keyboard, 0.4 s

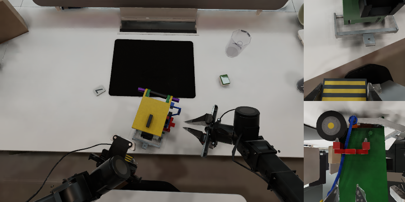R 120 640 153, -86 42 30, -33 0 -94, 20. L -89 674 48, 27 87 41, 90 -8 -42, 47. Camera 756, 0 94 35, 100 0 0

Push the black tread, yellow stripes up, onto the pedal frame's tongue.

R> x1 L> d44 f28 w7 i6 q3 j2 x44
